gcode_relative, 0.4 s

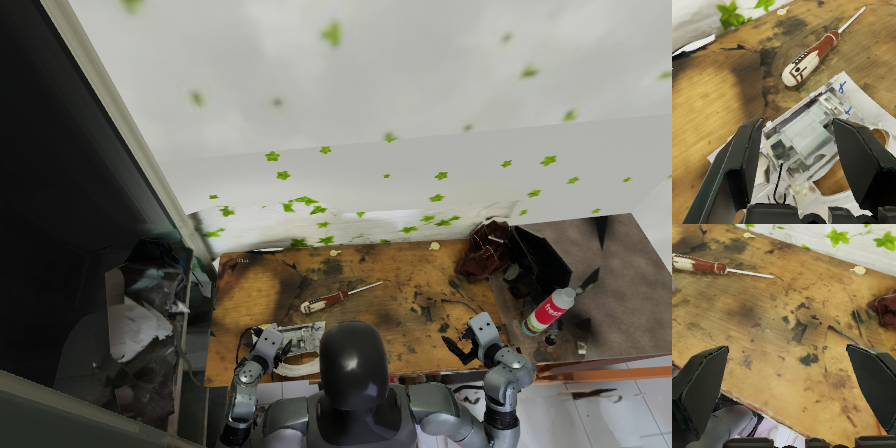R 178 -268 186, 73 36 -58, 42 -91 -3, 82. L 223 169 120, 74 -42 -53, -56 -82 -13, 48. Camera -133 46 1145, 56 -4 -83, -9 -100 -1

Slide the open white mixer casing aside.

T2 G91 G1 X-31.5 Y-18.8 Z-14.8 A4.6 B3.1 C-13.8 S47.2
